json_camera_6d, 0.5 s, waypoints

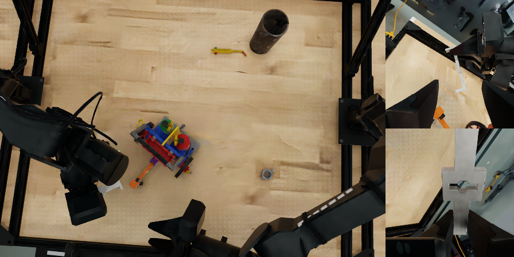R -240 155 588, -17 76 63, 48 62 -62, 12. L -73 202 524, -94 -22 28, 6 -87 -48, 39. Camera 756, 0 -12 -99
{"right": {"position": [-0.240, 0.155, 0.588], "rotation": [0.861, -0.200, 0.468, 0.480, 0.624, -0.616], "gripper": 0.012}, "left": {"position": [-0.073, 0.202, 0.524], "rotation": [-0.349, 0.434, -0.831, 0.060, -0.874, -0.482], "gripper": 0.039}}

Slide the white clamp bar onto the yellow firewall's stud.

{"right": {"position": [-0.214, 0.173, 0.546], "rotation": [0.920, 0.043, 0.390, 0.297, 0.572, -0.764], "gripper": 0.000}, "left": {"position": [-0.073, 0.202, 0.524], "rotation": [-0.348, 0.434, -0.831, 0.059, -0.874, -0.482], "gripper": 0.038}}
